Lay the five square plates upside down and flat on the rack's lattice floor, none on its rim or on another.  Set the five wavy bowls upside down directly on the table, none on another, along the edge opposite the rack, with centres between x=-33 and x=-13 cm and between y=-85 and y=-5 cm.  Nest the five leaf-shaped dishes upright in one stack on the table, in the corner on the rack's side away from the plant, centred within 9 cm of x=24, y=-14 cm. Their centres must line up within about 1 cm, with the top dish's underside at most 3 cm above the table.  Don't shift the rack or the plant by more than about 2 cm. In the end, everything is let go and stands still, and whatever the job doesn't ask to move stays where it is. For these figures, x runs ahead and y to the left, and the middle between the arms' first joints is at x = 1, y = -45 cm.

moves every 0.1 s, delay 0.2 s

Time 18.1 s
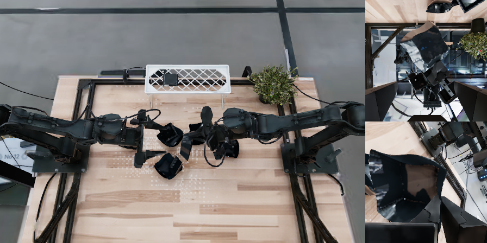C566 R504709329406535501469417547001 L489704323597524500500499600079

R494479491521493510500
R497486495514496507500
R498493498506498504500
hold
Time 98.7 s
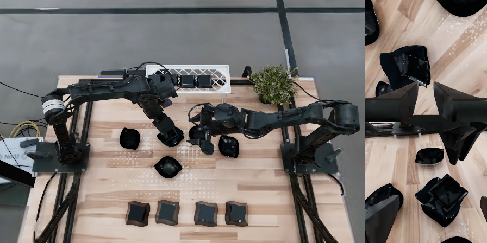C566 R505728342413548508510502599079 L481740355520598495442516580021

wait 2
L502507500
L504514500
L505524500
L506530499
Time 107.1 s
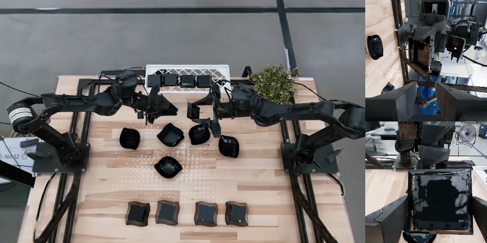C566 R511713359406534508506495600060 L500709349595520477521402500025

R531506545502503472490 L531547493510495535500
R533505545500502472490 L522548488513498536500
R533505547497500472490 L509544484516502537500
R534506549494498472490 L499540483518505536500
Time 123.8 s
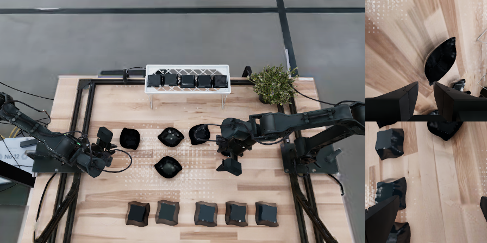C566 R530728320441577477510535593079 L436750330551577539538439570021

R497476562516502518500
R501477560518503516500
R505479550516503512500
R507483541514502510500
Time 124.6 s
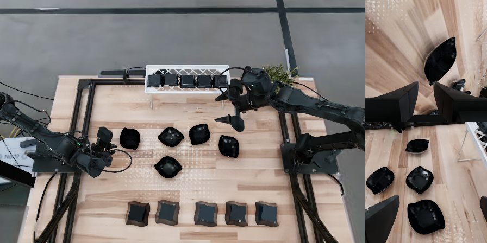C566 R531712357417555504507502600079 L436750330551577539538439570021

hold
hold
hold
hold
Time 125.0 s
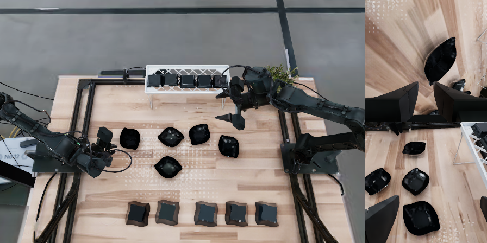C566 R531712358416554505507501600079 L436750330551577539538439570021

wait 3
L502502502501498503500
L504503502503496506500
L508509504506493510500
L511514504507491513500
L512520508505492510500
L513522510504494506500
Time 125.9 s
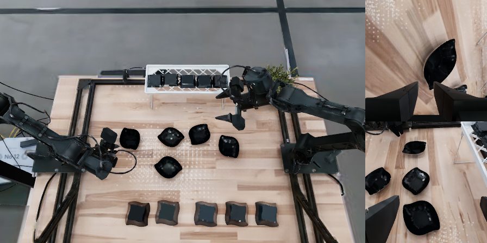C566 R531712358416554505507501600079 L438754332537580548541440569021

L508519511502497503500
L505513509
L502507505500501500479
L501502501500501500479
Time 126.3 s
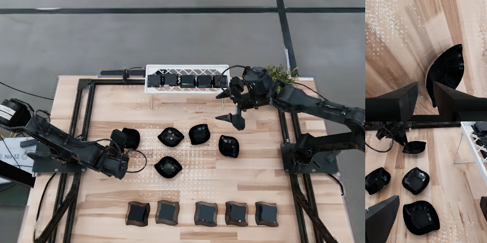C566 R531712358416554505507501600079 L441761336530580552539440569021

L500500500500500500489
hold
hold
hold
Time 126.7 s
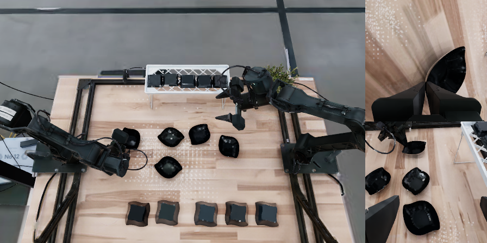C566 R531712358416554505507501600079 L442761336531580552540439569002

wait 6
L501492500
L501485500
L502475505500494500498
L502469511500488500498
L504476521499476500498
L505486530499467500498
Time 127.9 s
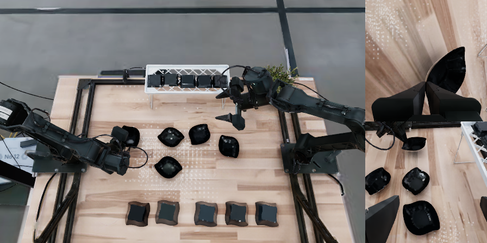C566 R531712358416554505507501600079 L442753338526580554535440572002

L505493537499461499498
L503497540500460500498
L499501543501459500498
L496503544502459500498
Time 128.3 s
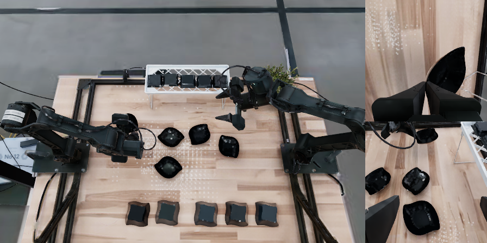C566 R531712358416554505507501600079 L444750352496581559496441581002

L494506542503462500498
L492508540503465501498
L494514527502476501498
L497519516502486500498
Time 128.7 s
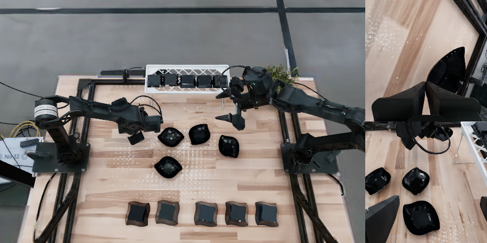C566 R531712358416554505507501600079 L442753369465578551456438565002

L499520505501496500498
L500516503
L501508501
L501502501
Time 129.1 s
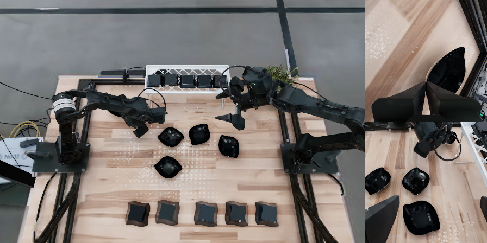C566 R531712358416554505507501600079 L440760373458578547449437558002

hold
hold
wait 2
R501503494498501498500 L500499500501500500514
R502508487497502497500 L501500500500500500508
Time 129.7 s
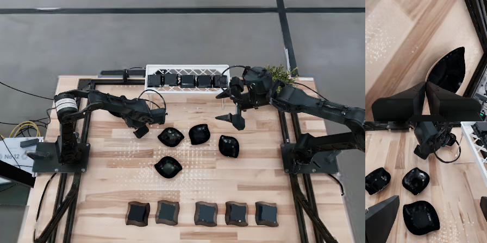C566 R531712358416554505507501600079 L440761373458577547449437558002

R506516475496504494500 L500500500500500500505
R510523466495506491500
R519530459495509489500 L504495496
R526534455496511488500 L507489493
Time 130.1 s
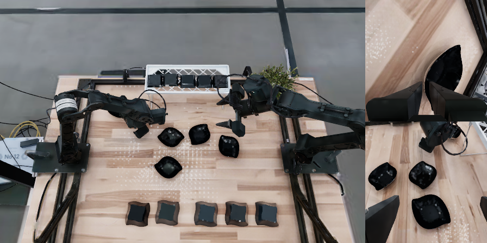C566 R533718349421561506511505599079 L440761373458577548449437558010

R536535458499513490500 L517483487500498496509
R542534462502514493500 L524479483501496492509
R545529473506514500500 L540486481501492483506
R545524481508513505500 L551496482501488475500
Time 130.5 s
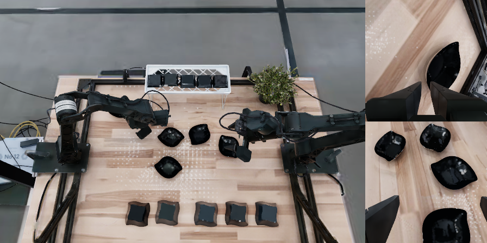C566 R546731332432571517528505596079 L446755369461579547445439557017

R537514491508509512500 L561500479499485470500
R529507496507506517500 L565500477498484468500
R518502500505503515500 L566499475495484469500
R510500499503501512500 L566498475493484470500
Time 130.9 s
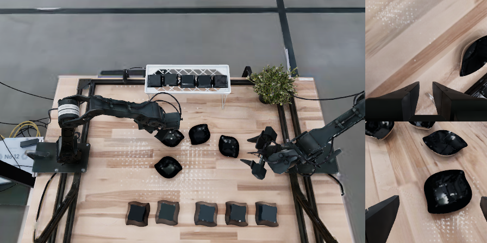C566 R561737326426558533540499592079 L469753361484589542417465543018

R504499500501500506500 L566498473490485471500
L566497473489486471500
L565495473487487472500
L565494473486487473500
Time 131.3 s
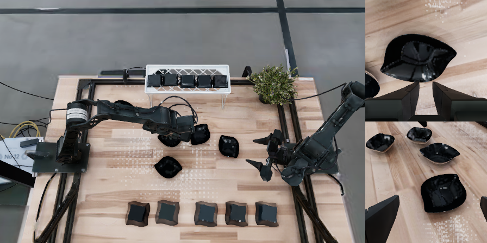C566 R564737326421549535542502591079 L496753351514594532403506525018

L562492473484489474500
L559492473484490476500
L549492477485492480500
L542491479486494483500
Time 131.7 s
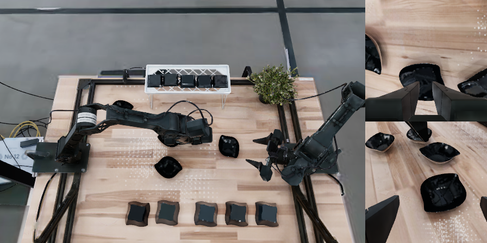C566 R564737326420549535541502591079 L521751340543589518410543503018

L528494486490496489500
L519495491494498492500
L509498496497499496500
L503500497
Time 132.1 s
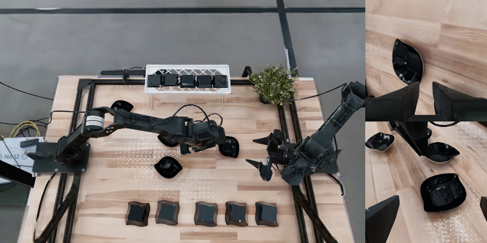C566 R564737326420549535541502591079 L533749334557582510419557490018

hold
hold
hold
L504506501
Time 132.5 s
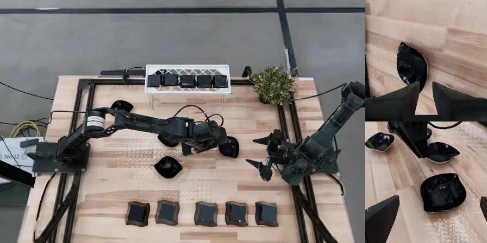C566 R564737326420549535541502591079 L534749334558581509420559489018

L509512503500501500500
L514519504
L518525504
L515522502
L511515501
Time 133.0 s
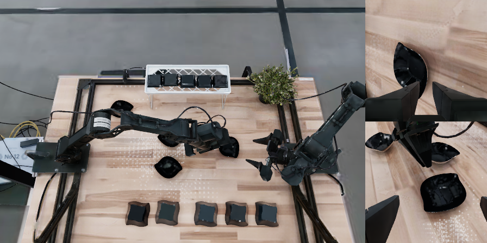C566 R564737326420549535541502591079 L539756335558581508419558489018

L506507501500501500482
L502503500500501500482
L500500500500500500491
hold
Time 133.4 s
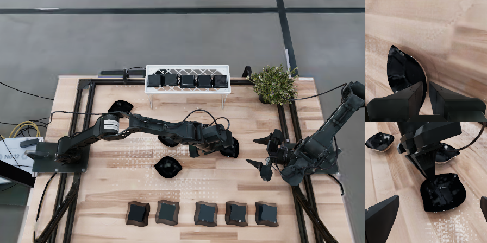C566 R564737326420549535541502591079 L541760335558581508419558490001

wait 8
L500493500
L500486500
L494475502500499500499
L489467503500497500499
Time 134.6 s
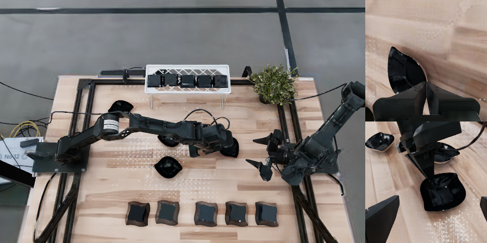C566 R564737326420549535541502591079 L541758335557582508419557490001

L474473507500492501499
L461481509499488502500
L447489510498484502500
L440490511498482501500
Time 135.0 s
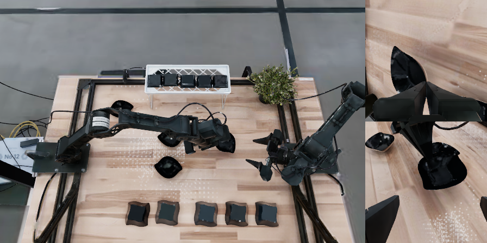C566 R564737326420549535541502591079 L531748337555583513419556482001

L435495512499482501500
L435497513500483501500
L435501514500483500500
L435503516500482500500
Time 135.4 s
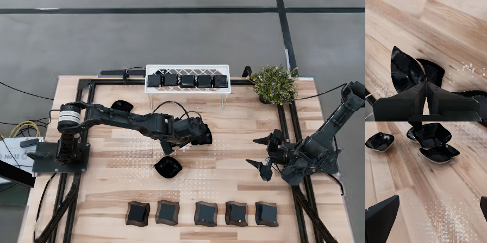C566 R564737326420549535541502591079 L506745342548584524425554462001

L437505519501482499500
L438506521501482499500
L438508524501480499500
L439508526501479499500
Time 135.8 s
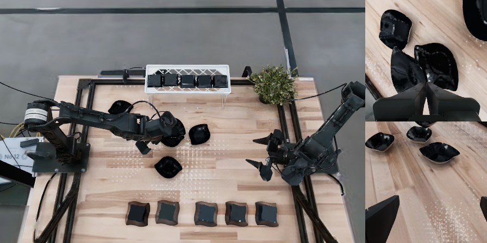C566 R564737326420549535541502591079 L479746349541584537436555446001

L440507530502477498500
L443505534502476498500
L445503534502475498500
L447502533502474498500
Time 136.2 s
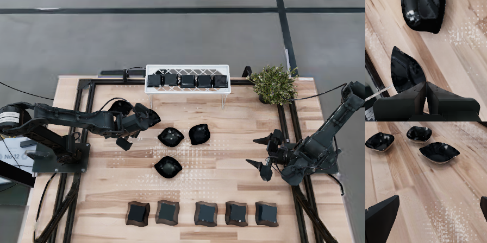C566 R564737326420549535541502591079 L455748361528582550457557431001

L455502526503478499500
L463502519502482499500
L477509511502489499500
L487517506501494499500
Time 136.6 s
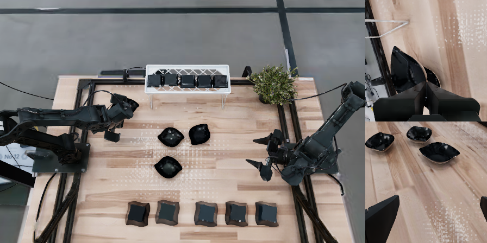C566 R564737326420549535541502591079 L436749371513580559480560423001

L496518502
L499516501
L500509500
L500502501
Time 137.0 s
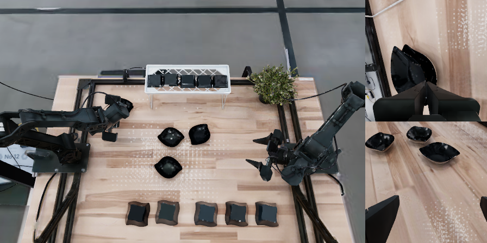C566 R564737326420549535541502591079 L432756372510579560485561422001

hold
hold
hold
hold
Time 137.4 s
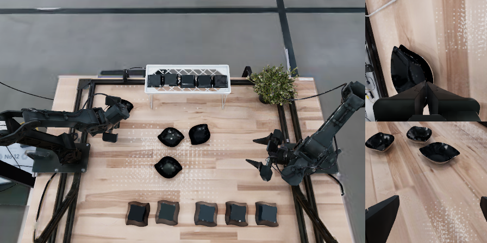C566 R564737326420549535541502591079 L432757373510579560485561422000

L501499500500500500514
L501499500500500500509
L501500500500500500506
hold
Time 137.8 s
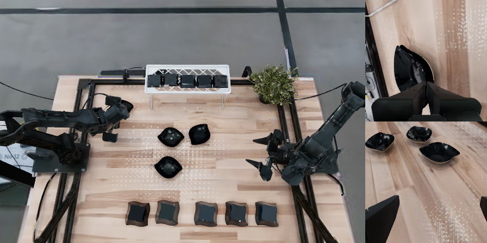C566 R564737326420549535541502591079 L432757373510579560485561422010

hold
hold
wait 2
L500494496
L500489492
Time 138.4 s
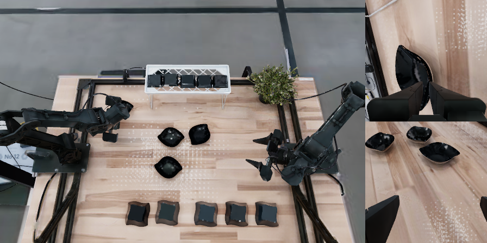C566 R564737326420549535541502591079 L432757373510579560485561422009

L503481486500501500510
L505475481500502500510
L518478481501505501507
L530484484501507502500
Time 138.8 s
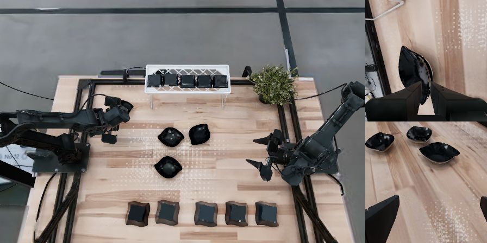C566 R564737326420549535541502591079 L433750367510579560483561422017

L544490481502510503500
L552493476503512504500
L554498469504512504500
L553501466504512504500
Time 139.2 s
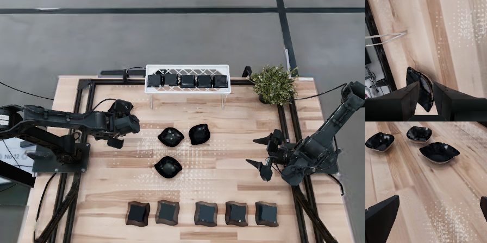C566 R564737326420549535541502591079 L449745360515578561470562427018

L548504462504512503500
L542506461504511503500
L532507466504509502500
L525506471503507501500
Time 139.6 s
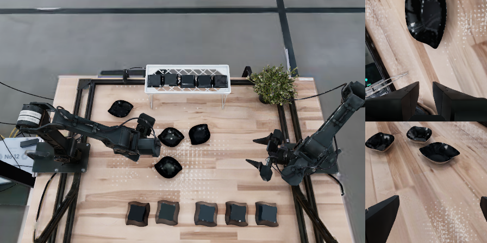C566 R564737326420549535541502591079 L469747345521576562456564437018

L516505480502505501500
L511504485501504501500
L505502493
L502500498
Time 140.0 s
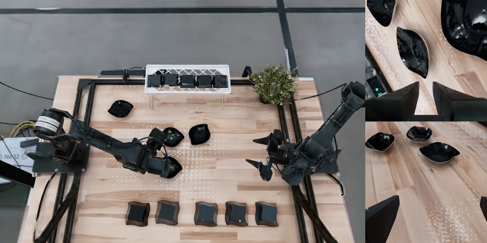C566 R564737326420549535541502591079 L476750337525574563450565443018

hold
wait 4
L500506504
L501512509
L503520515500501500500
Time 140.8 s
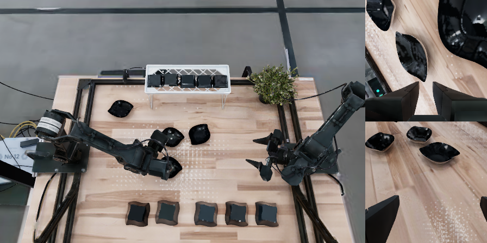C566 R564737326420549535541502591079 L477750336525574563450565443018

L505524518
L505521516
L504515512
L502508505501501500481
